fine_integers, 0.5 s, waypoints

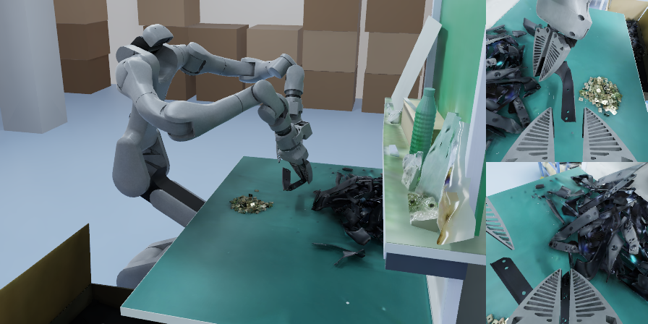R 585 -17 111, 25 45 -86, 88 -47 1, 13. L 491 67 145, 10 -56 -82, -96 -27 8, 54. Camera 964 -1733 812, -32 88 -34, 94 34 0
58454,-1655,11146,-23920,-14487,-6699,1315,49078,6687,14515,21407,-15736,5972,5434

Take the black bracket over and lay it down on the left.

58464,-1551,11354,-23887,-14516,-6739,0,49407,3797,10732,21519,-15732,5883,5516
